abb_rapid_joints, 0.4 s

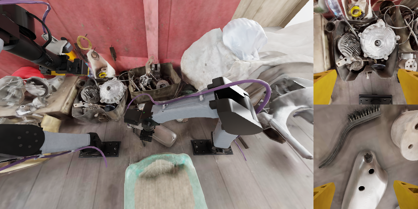R joints 77 109 72 -46 6 -2, 99 41 74, 13 9 -99, 97 -21 11, 85. L joints 12 77 97 -83 5 11, 272 356 349, 47 1 -88, 0 -100 -1, 93. Camera -81 -7 618, 54 0 -84, -2 -100 -1
T_ROB_R: MoveAbsJ [77.1,108.9,71.7,-46.0,6.2,-1.7], vmax, fine, tool0;
T_ROB_R: g_MoveTo 85.5;
T_ROB_L: MoveAbsJ [12.4,76.5,97.2,-83.4,4.9,11.4], vmax, fine, tool0;
T_ROB_L: g_MoveTo 93.0;

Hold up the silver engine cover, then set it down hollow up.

T_ROB_R: MoveAbsJ [76.4,110.1,71.7,-43.8,6.6,-1.8], vmax, fine, tool0;
T_ROB_R: g_MoveTo 85.9;
